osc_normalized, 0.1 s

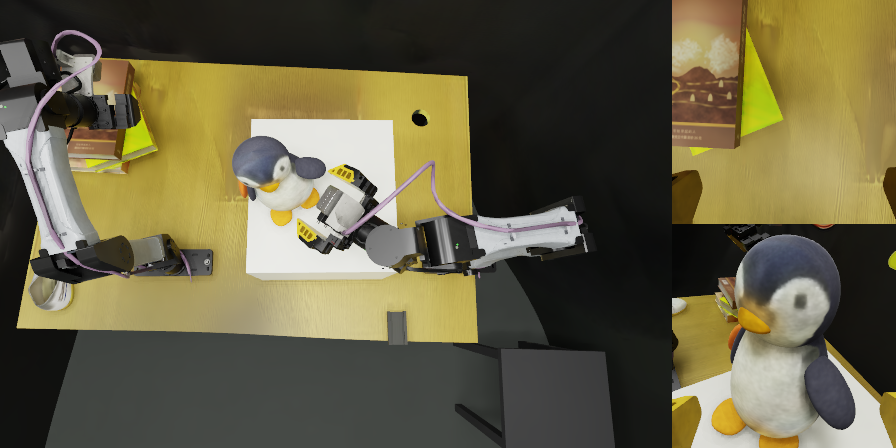R 66 -2 650, 59 76 -26, 80 -54 24, 94. L 277 429 556, 46 1 -89, 3 -100 1, 94. Camera -115 -3 1300, 20 -4 -98, -1 -100 4

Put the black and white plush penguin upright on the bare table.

[0.055, 0.065, -0.026, 0.007, 0.013, 0.023, -1.00, 0.000, 0.000, 0.000, 0.000, 0.000, 0.000, -1.00]
